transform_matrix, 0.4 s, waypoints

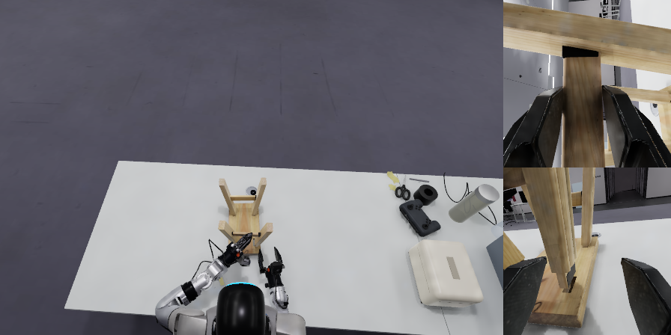R 287 -91 102, 98 21 4, 21 -96 -16, 56. L 316 -20 171, 71 -69 10, 12 -3 -99, 28. Camera -97 -5 1207, 57 -1 -82, 2 -100 3
right matrix: -0.007 0.209 0.978 0.287 -0.167 -0.964 0.205 -0.091 0.986 -0.162 0.042 0.102; gripper: 0.056
left matrix: -0.690 0.118 0.715 0.316 -0.722 -0.028 -0.692 -0.020 -0.062 -0.993 0.104 0.171; gripper: 0.028

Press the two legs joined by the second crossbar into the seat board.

right matrix: -0.004 0.222 0.975 0.290 -0.186 -0.958 0.217 -0.071 0.983 -0.180 0.045 0.100; gripper: 0.055
left matrix: -0.662 0.141 0.736 0.316 -0.744 -0.001 -0.668 -0.017 -0.093 -0.990 0.106 0.167; gripper: 0.000
